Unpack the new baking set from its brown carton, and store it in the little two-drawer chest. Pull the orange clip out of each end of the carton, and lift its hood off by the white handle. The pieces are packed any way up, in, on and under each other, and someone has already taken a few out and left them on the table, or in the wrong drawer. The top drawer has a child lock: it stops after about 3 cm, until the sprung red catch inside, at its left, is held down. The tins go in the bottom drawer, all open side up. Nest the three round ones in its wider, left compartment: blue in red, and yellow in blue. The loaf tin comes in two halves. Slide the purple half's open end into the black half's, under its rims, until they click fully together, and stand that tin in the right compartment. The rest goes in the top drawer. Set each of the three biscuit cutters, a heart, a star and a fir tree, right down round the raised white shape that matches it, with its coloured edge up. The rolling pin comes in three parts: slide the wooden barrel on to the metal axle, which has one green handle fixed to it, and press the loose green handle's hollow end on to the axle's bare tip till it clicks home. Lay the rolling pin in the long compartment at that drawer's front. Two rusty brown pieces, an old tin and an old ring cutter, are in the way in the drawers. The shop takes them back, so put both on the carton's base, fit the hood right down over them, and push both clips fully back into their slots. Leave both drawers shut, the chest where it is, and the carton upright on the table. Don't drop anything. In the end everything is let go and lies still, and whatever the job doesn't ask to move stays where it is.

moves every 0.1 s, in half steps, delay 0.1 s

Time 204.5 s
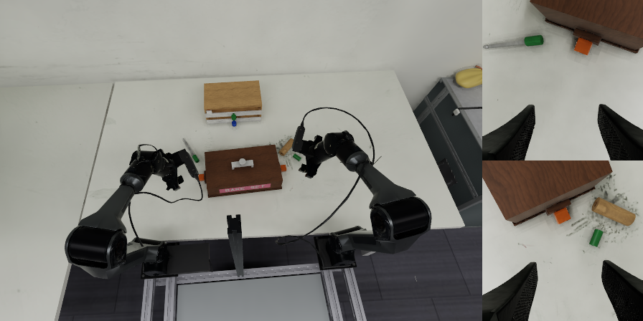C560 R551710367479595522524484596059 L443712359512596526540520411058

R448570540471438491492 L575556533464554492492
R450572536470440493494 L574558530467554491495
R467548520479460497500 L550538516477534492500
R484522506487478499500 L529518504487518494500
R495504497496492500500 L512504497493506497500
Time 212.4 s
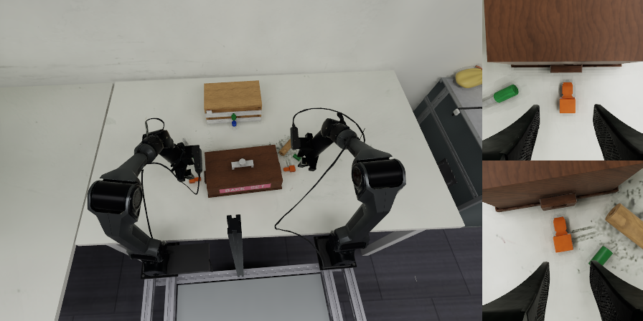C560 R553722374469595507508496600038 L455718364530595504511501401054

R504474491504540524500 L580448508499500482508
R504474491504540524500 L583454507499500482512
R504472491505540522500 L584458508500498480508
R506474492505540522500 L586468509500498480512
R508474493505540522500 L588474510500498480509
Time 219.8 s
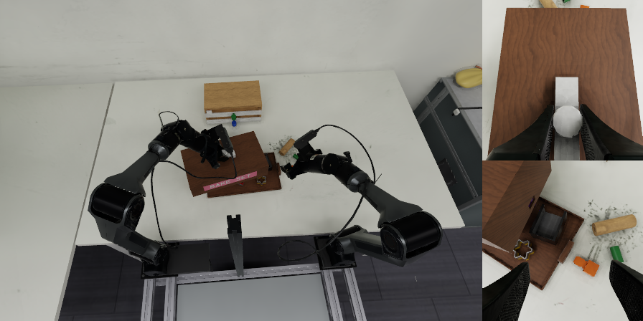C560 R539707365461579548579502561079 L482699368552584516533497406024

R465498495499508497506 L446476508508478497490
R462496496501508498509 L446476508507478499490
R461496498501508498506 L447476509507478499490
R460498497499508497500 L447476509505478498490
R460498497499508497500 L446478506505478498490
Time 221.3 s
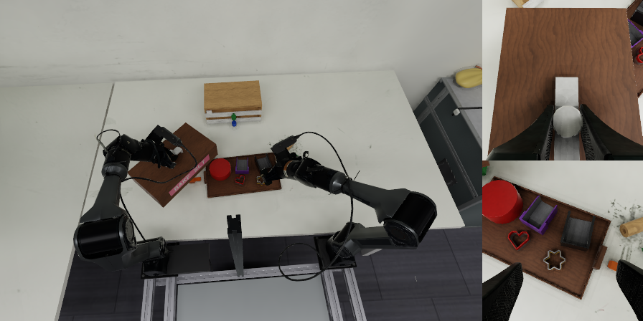C560 R524707360468581549585502552089 L437698369535584541578498438024

L397496499504464500490
L401496500505464498490
L402500501505464498490
L400504502504464500490
L396512505504464502490
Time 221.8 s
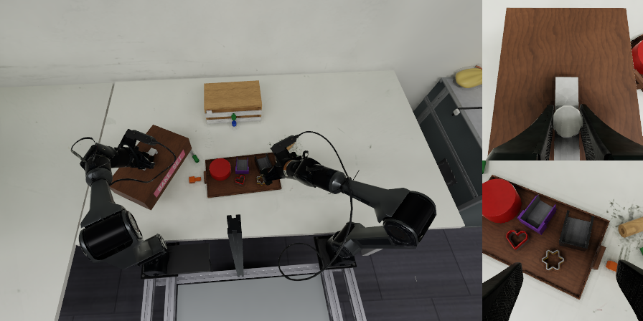C560 R524707361469581549585501553089 L414700368523584550592497462024

L394514506504462502490
L394518506505462503490
L392520505505460503490
L390526504505458503490
L388532503504458502490
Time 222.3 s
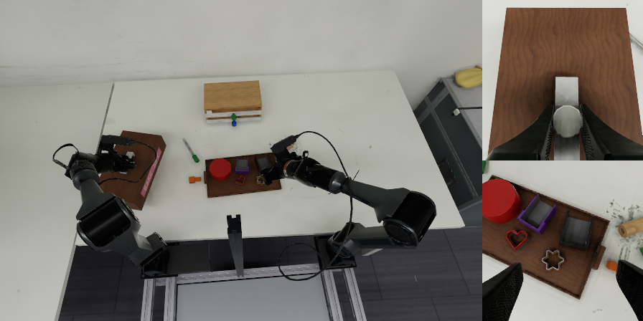C560 R524707361469581549585500553089 L393706368509584554599498488024

L405544505504464502490
L423552504504470502490
L454548505505482503490
L473542505505490503490
L486520507505496504490
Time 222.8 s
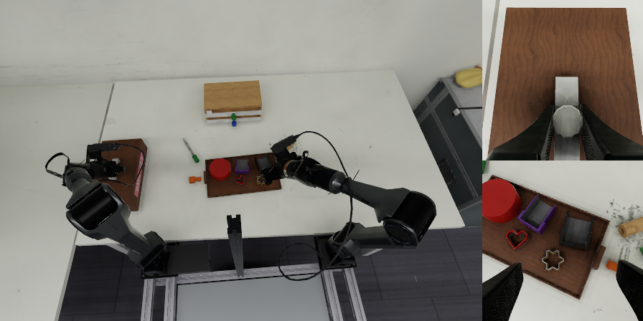C560 R524707361469581549585500553089 L381718368500584555600497505024

L490504507
L492500503
L495500502
L496500500
L496500500
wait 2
R484510530504508502494 L497500501500500500517
R466518559507514503494 L498500499500500500517
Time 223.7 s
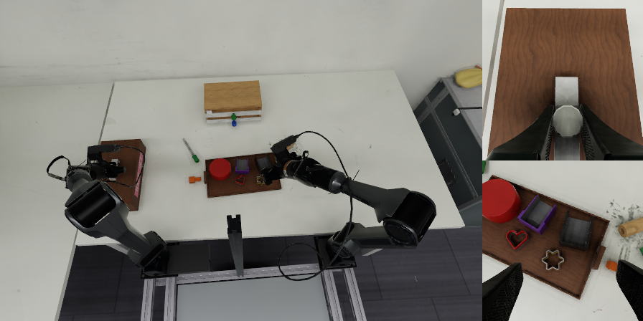C560 R524708362470581550586500552088 L380718368498583556600499506026

R453520578509518504491 L498500499500500500514
R448516579512518508494
R448516579512518508491 L502476486
R449516578512518508493 L503452470
R455514565508514506493 L509446476
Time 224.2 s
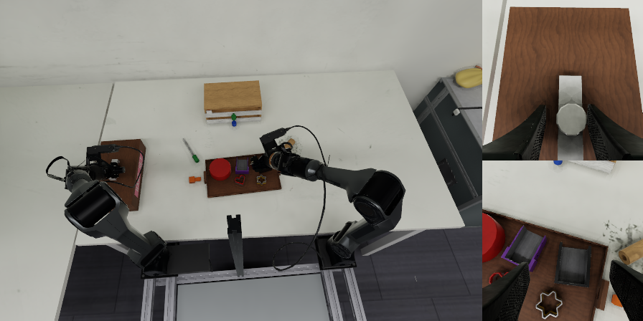C560 R515713378477577559592497539074 L379717367497583556600499507040

R464510549506510507500 L518452489
R473508540505508504495 L522460501500500500507
R476508537505508504500 L522462506500500500507
R476508537505510504495 L527466517500502500507
R478510538505510503500 L532472526
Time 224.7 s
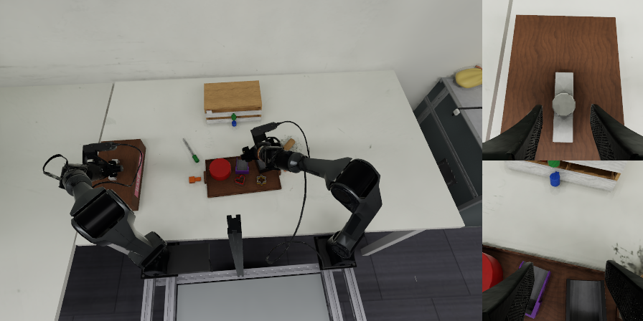C560 R509715387479575563594498534067 L381711365496583556600499508047

R479508536505510503495 L536478532500502500505
R481508537505510503500 L536480532
R475512550505514503493 L544478547501498503506
R468516565508518502494 L554476560503498503505
R463518575508520502492 L561474572503496503507
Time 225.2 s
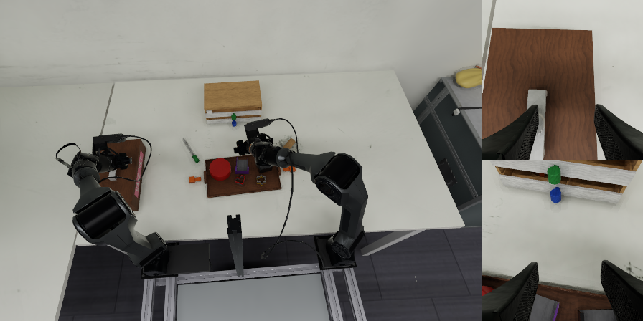C560 R503718396482572567596500527058 L390709372499584554600497507055

R462520577510520502495 L566478577503496503505
R463518575510520502500 L568484578503496503506
R464516574510520502500 L570488578
R461516579510522502500 L569490580501496503506
R458518582510522502500 L570490583501496503505
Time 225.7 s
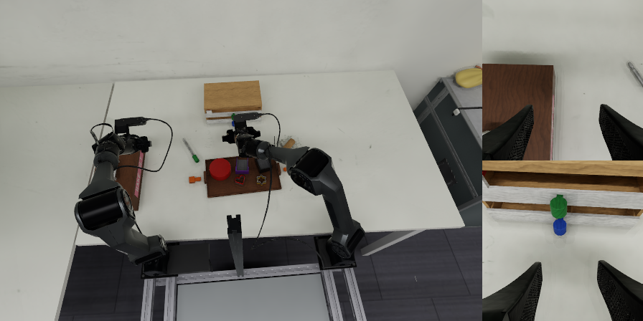C560 R493723414490566575599500513052 L406706389497584554600498508066

R473514554505516503500 L569492580504496502506
R492508523500508500500 L570492578
R503502503 L570492578504496502506
R504496500 L570492578504498502505
R504496500 L569496576501498503506
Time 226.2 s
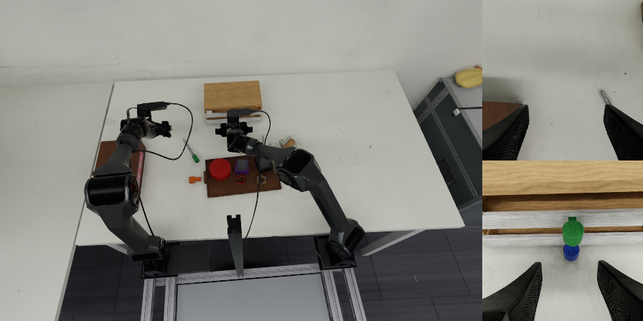C560 R489726421494564577600501506052 L421707405496583555599498510075

R504496500 L568500573
R504496500 L567504570499496502500
R503496499 L567504569
L565514565
L562522562
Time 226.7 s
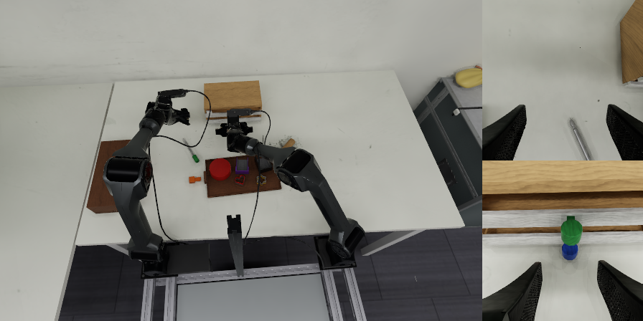C560 R489726421495564576600501506052 L435710420495584554599499511078

L539516540
L518504519
L504492506
L500486504
L498486504
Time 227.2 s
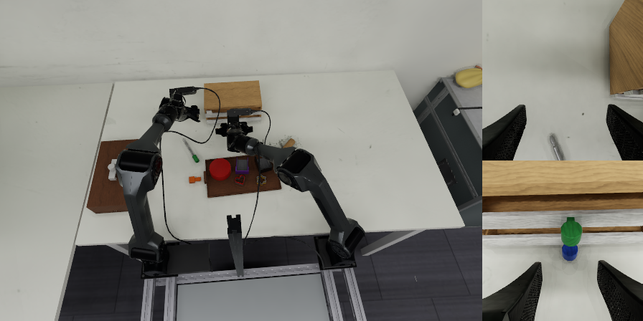C560 R489725421495564576600501506052 L440713425495584554599499511078

L498488504
L499490502
L499492502
L502494501
L502494501
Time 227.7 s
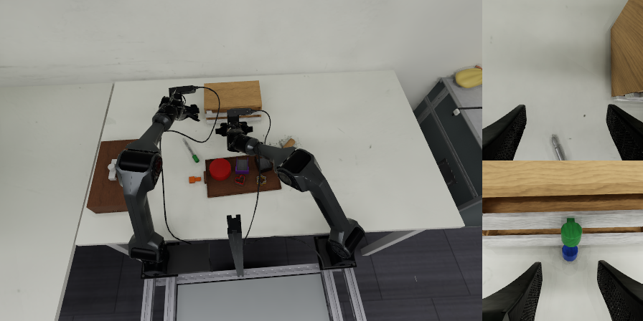C560 R489725421495564576600501506052 L440712425494584554599500512078

L503496499
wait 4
R500514515500500500494
R501526527501502498494
R499528530501502498489
R503530532500502500488
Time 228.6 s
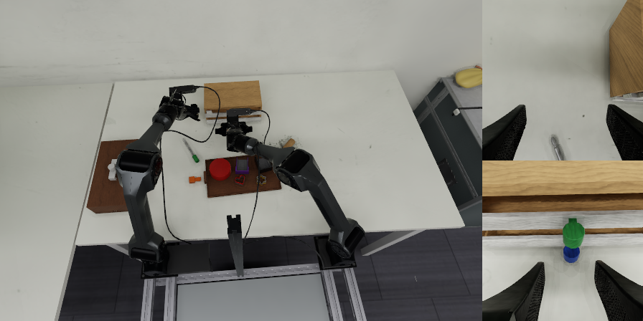C560 R489728422495564577600500506043 L440712425494584554599500512078

R504526530500500500492
R503522528
R501516522
R498514519
R497512521
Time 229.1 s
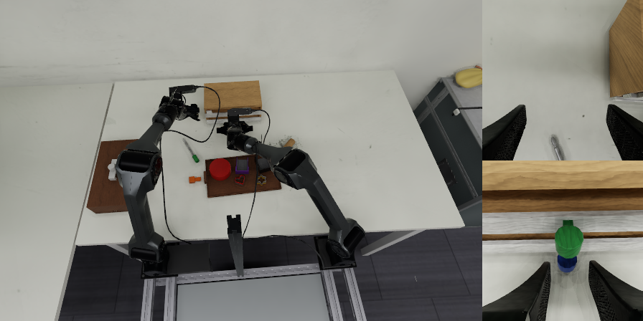C560 R490731426497564576600499505036 L440712425494584554599500512078

R494514522
R496516522
R496514518
R498510514
R498506510
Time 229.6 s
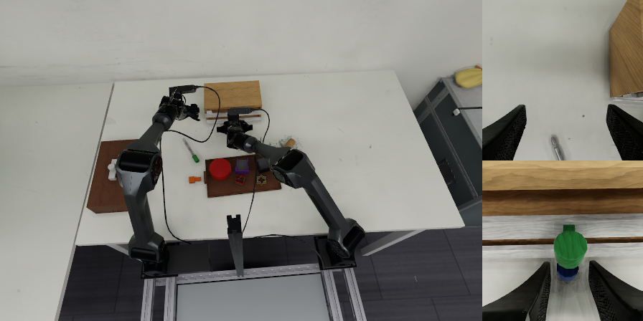C560 R490733429497565576600499505036 L440712425494584554599500512078

R497504507
R497504507
R497504507501500503494
R497502507501500503494
R497502505501500503488
R497500501501500503488
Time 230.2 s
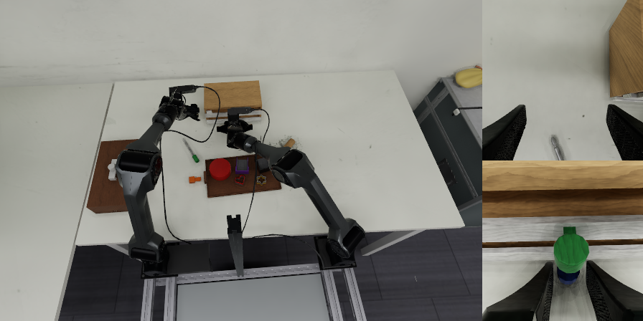C560 R490734429497564577600499505028 L440712425494584554599500512078

R499500502502500501488
R500500500500500500489
R502500501500500500489
R502500501500500500494
R500500500500500500494
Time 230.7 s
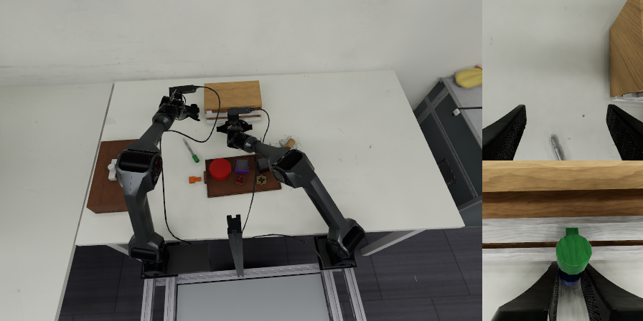C560 R489734430496564577600500505020 L440712425494584554599500512078

R502500501500500500494
R500500500500500500504
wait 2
R503502470494500499500
R503504440489500499500
R503504440489500499500
R504504429487502499500
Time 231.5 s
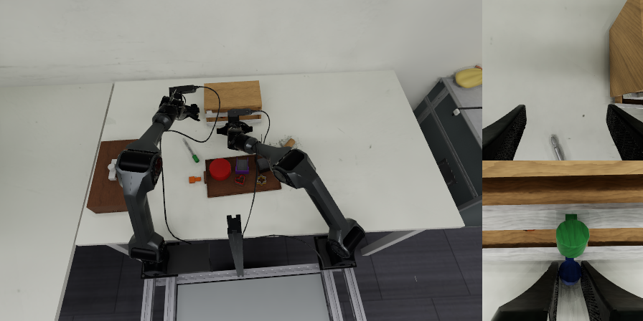C560 R490734424495567574600500506020 L440712425494584554599500512078

R504506420485502500500
R503506431487502499500
R506504430486502498500
R504504429485502500500
R505506427485502500500
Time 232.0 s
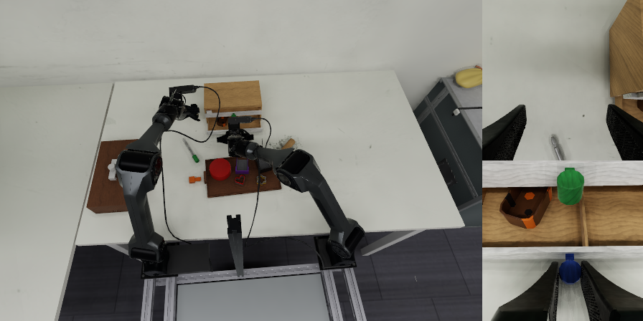C560 R490734414495571570600500507020 L440712425494584554599500512078

R505504447489502499500
R504504453490504498500
R505504456490504498500
R505504456490504498500
R504504458492502498500
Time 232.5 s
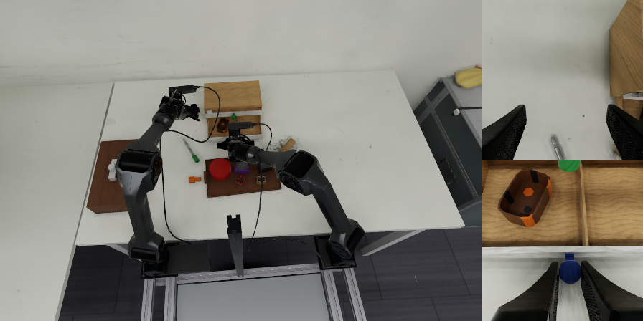C560 R491734405496575566600500507020 L440712425494584554599500512078

R504504462492502498500
R503504464492502498500
R503504466492502498500
R503504466492502498500
R503504469494502499500
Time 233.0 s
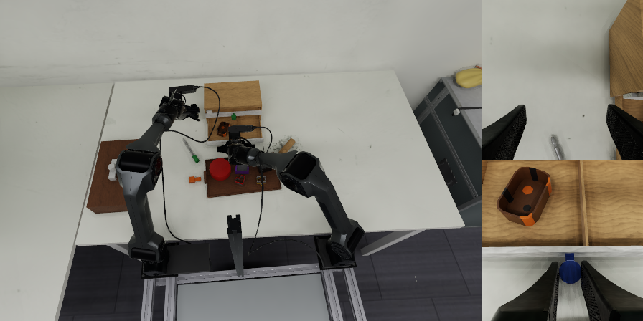C560 R491734401496577564600500507020 L440712425494584554599500512078

R503504475494502499500
R503504479
R503504484
R503504484
R503504484
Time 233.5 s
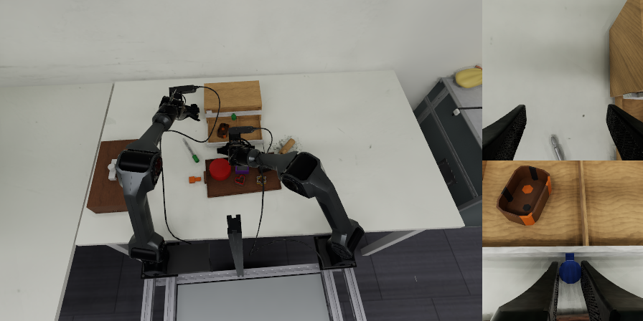C560 R491734400496577563600500507020 L440712425494584554599500512078

R503504484
R501502487
R502502492
R503502495
R502502496
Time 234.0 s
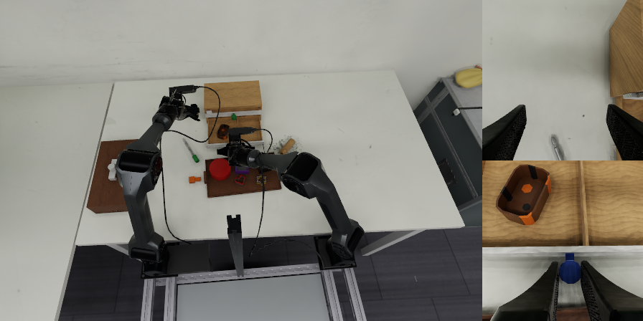C560 R491734398496578562600500506020 L440712425494584554599500512078

hold
hold
hold
R502502501500502500514
R502502501500502500513
R502502501501500498508
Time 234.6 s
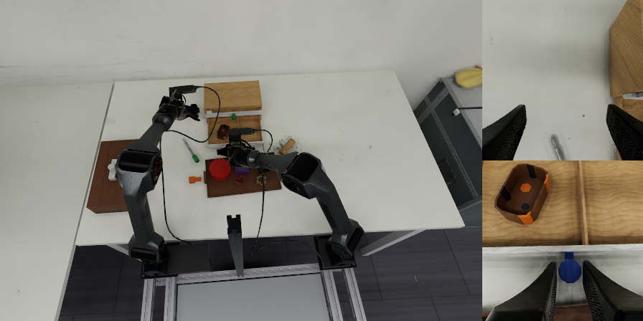C560 R492735397497579561600501504032 L440712425494584554599500512078

hold
R498498504
R498498504
R498498504
R498498504
R499476493
R500452485
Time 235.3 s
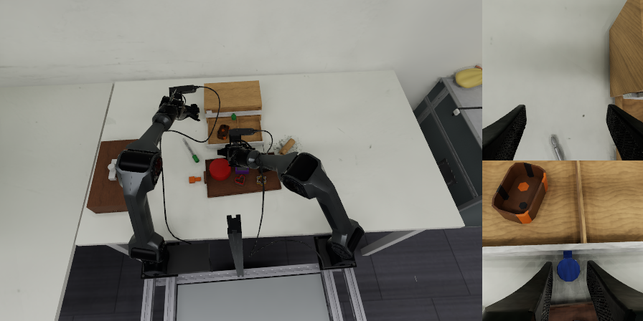C560 R492734397497579561600500505032 L440712425494584554599500512078

R510436474500496500508
R520430465499496502508
R539452459499492502521
R551472457497490501517
R555486457497486503525
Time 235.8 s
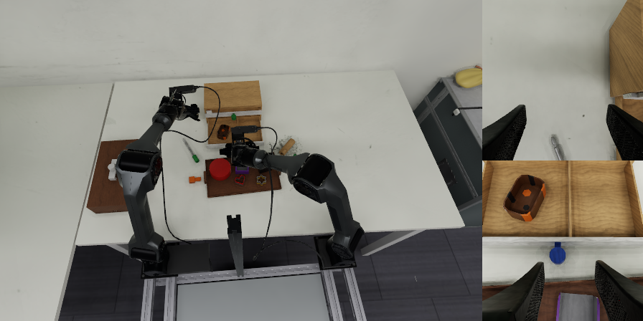C560 R496724391497579561600498508051 L440712425494584554599500512078

R553486461497484505517
R554484465499484506525
R555484466500484504518
R554484465500484504520
R554484463498482504512
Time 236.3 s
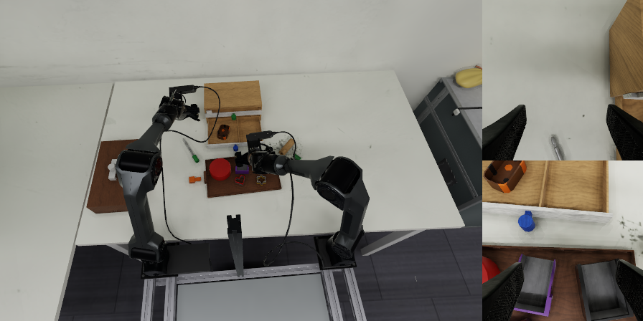C560 R509723382491580559598498517091 L440712425494584554599500512078

R557484462498482504506
R558484461498482504500
R537490473499488506500
R515492487499494506500
R499494497499498506500
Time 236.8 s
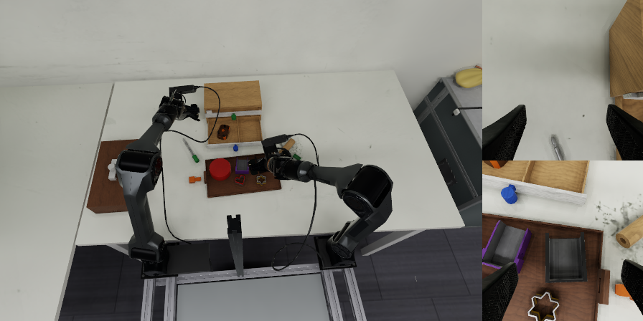C560 R521720374486581557596497528099 L440712425494584554599500512078

R496494500
R495494502499500506500
R495494502499500506500
R496494500
R497496501
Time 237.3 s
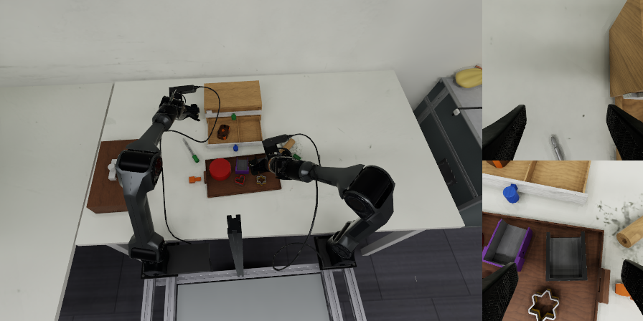C560 R520720375484581556596499529099 L440712425494584554599500512078

hold
hold
hold
hold
R499522502502502501494
R499538502502502501494
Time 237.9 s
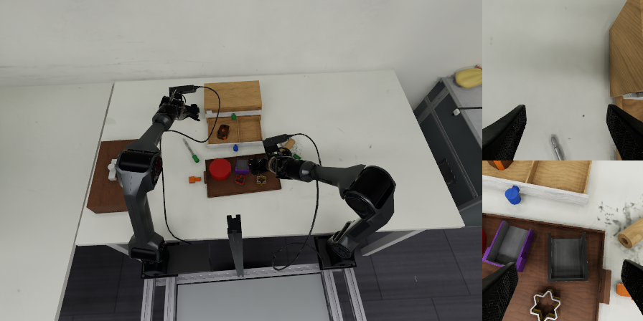C560 R520720375483581557596500529098 L440712425494584554599500512078

R498544499499502502488
R499546497498500499488
R499542497498500499488
R501538498499500497488
R503530499499500497488
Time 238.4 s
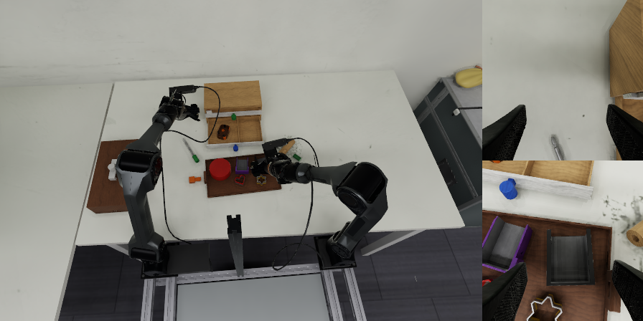C560 R520726375482580557596501528079 L440712425494584554599500512078

R503526499499500497492
R503526499
R503528497
R503530497
R505528498
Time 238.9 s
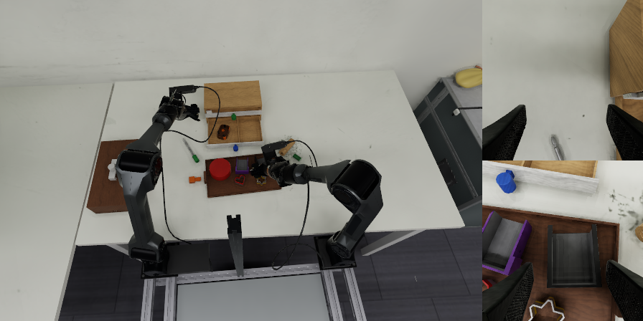C560 R519730375482580557596502529069 L440712425494584554599500512078

R505520498
R505514498
R505512498
R505512498
R505512498
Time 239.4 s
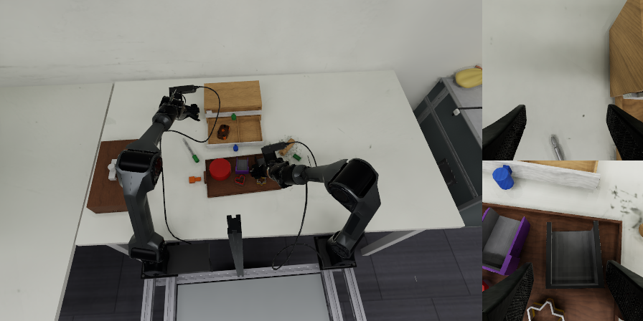C560 R519731375481580557596502529069 L440712425494584554599500512078

R505510498
R505508498
R503504499
hold
hold
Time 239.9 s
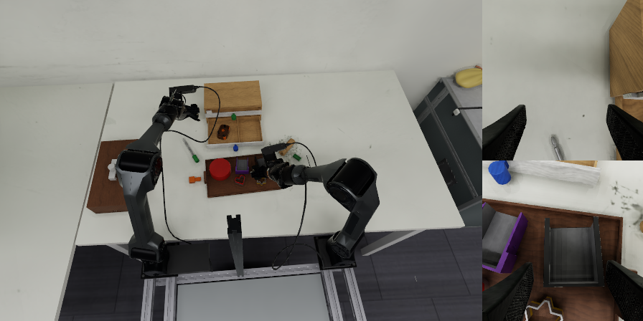C560 R519733375482581556596501529069 L440712425494584554599500512078

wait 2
R502500501500500500491
R502500501500500500491
R502500501500500500482
R502500501500500500482
R502500501500500500482
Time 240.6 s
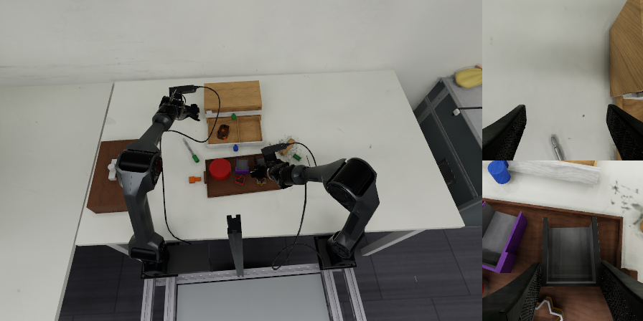C560 R519733375482581556596501529053 L440712425494584554599500512078

R502500501500500500482
R500500500500500500491
R500500500500500500491
R500500500500500500491
hold
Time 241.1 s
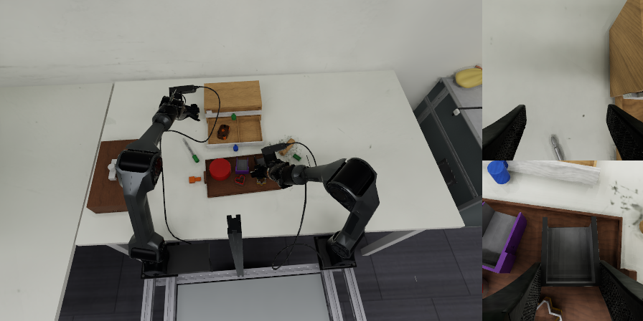C560 R519733375482581556596501529052 L440712425494584554599500512078

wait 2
R503482499500496500490 L512504488
R503466497501494498490 L525508474
R504450495501490498490 L536508466503502499505
R501442494500488500490 L538508465504502500505
R503440497502484501490 L537504468
R503438497502482501490 L533504471504502500500
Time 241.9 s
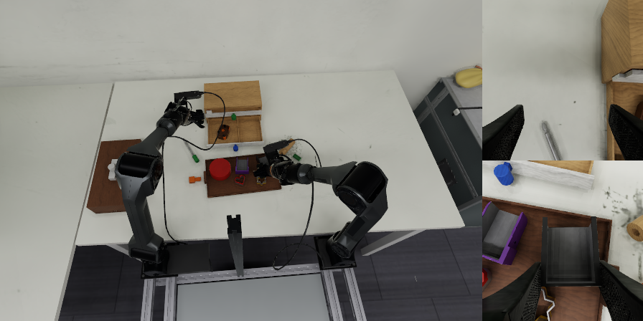C560 R522727373482582555594499533052 L445713419494584554599500511083

R501436498502480501490 L531504470
R499436497504478502490 L531506470
R503438497504480502490 L531506470503502499500
R506440496504480500490 L531506470
R509440495503480499490 L530506472503504499505
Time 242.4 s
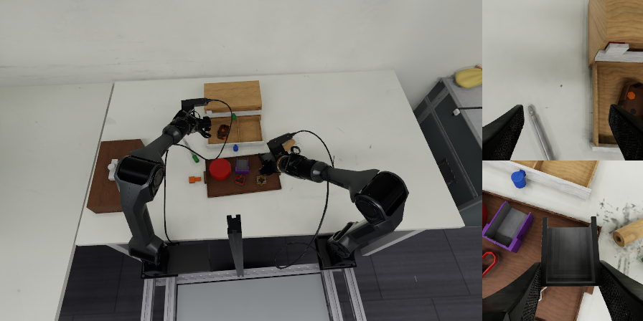C560 R525717371477583551589497545052 L453715411495583556600500509083

R506440496503480499490 L530504472503502499505
R515432491503474499490 L541508459504504500505
R525422485503470499490 L550510448
R534420478503464499490 L558512441504504500500
R539424474503462499490 L561512440
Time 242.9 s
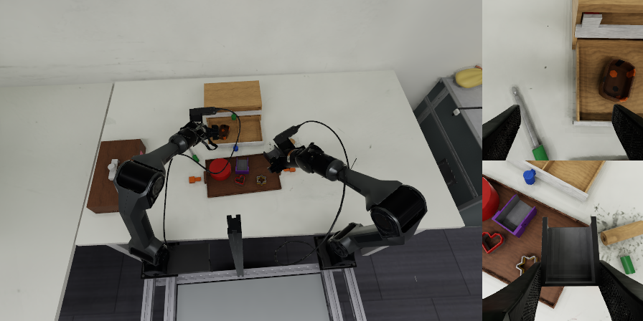C560 R531706368471585545580496559052 L462717402496582557600500507089

R547436469503462497490 L561512440504504500505
R551446466503460497490 L559514439504504500505
R556460464503460497490 L557514438504504500505
R556470464505458498490 L557514438
R533476476506468501490 L554514439504502502500
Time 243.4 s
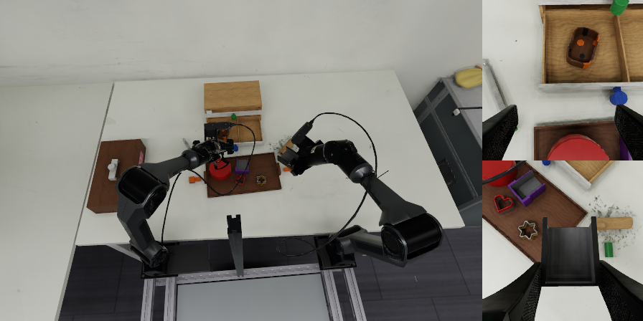C560 R543699362465586536565494576052 L474719390500580560600499503095

R510484487505480503490 L553514438
R495488496503492503490 L549514437503500503500
R494490499 L549514437503500503500
R493490501 L549514437503502503500
R493490501 L548514439
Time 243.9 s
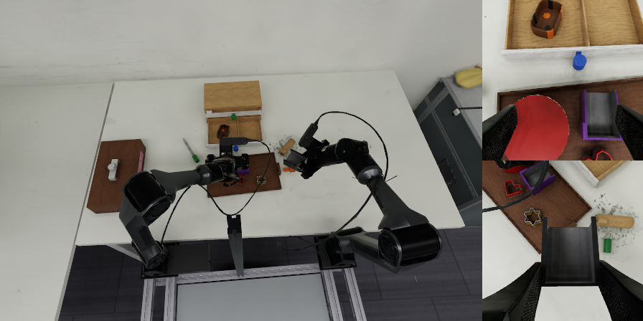C560 R547697360461586533556494582052 L488721377503579561600497499096

R495490502 L553520434504500506500
R495492502 L557524429504500506500
R497494501 L537520453504500506500
R499496502 L516512481
R499496502 L499504502
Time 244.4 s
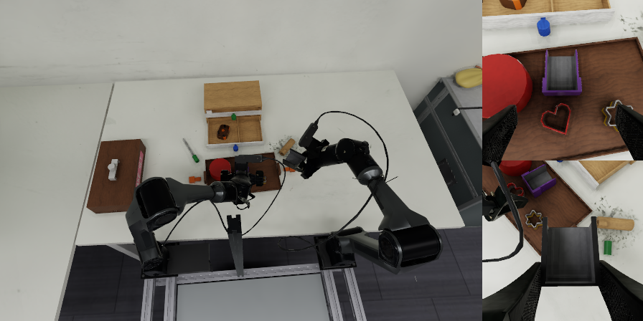C560 R546697359460585533556494582052 L500724362505578563600498495096

L492504507502496505500
L491504509502496505500
L494504508500496504500
L495502506
L498500504
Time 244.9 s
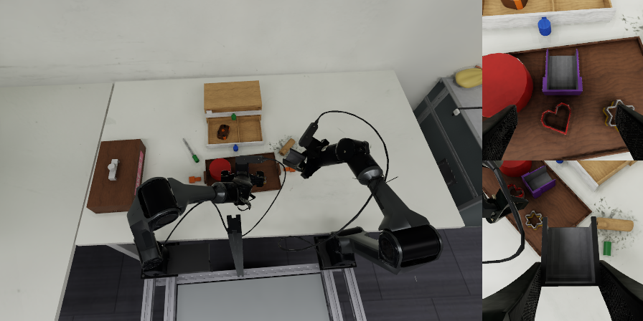C560 R546696360460585534556494583052 L499724363503578563600499496096

hold
hold
hold
hold
L498518514500500500476
